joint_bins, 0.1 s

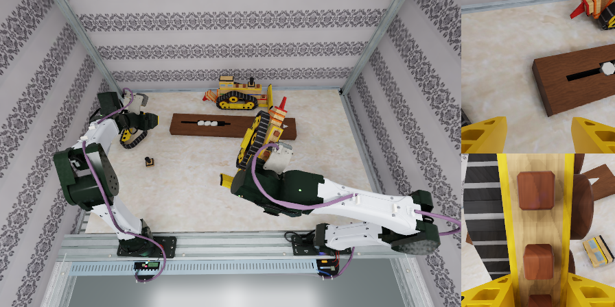R joints 74 73 72 -62 54 84, 198 -83 267, 85 5 -53, -18 -91 -37, 31. L joints 17 104 75 -21 33 20, 473 331 140, 65 -39 -65, -38 -91 17, 47. Camera -102 2 848, 49 1 -87, -1 -100 -1

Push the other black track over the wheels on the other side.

128 128 128 128 128 128 0 133 128 126 131 124 129 130
